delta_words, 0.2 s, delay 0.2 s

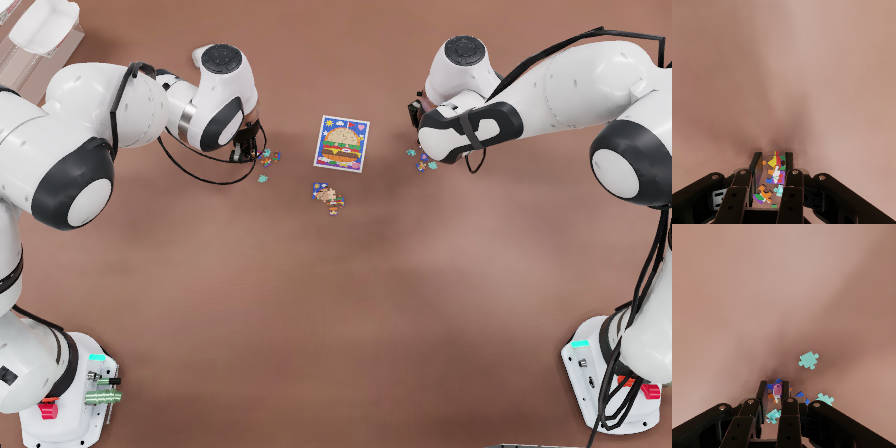R 197 1281 662, -4 100 4, 62 5 -78, 17. L -187 1288 642, 0 100 1, 23 -1 97, 22. Camera 1302, 0 94 34, 100 0 0

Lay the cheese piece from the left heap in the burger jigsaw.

R right 2 up 6 near 3 tipaway 0 close 1 L left 1 up 10 near 2 tipaway 0 close 1
